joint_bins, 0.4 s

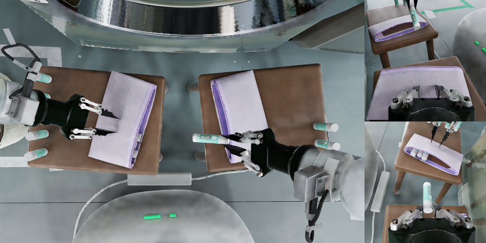R joints 5 19 -57 114 23 -17 -42, 391 -135 343, 15 56 -81, 97 8 24, 18. L joints 0 -39 53 -78 -30 -6 66, 424 113 287, -20 -68 -71, -96 29 0, 30. Camera 452 -2 956, -3 -6 -100, 0 -100 6

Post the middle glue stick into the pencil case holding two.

88 141 140 117 164 140 168 0 128 128 128 128 128 128 128 79
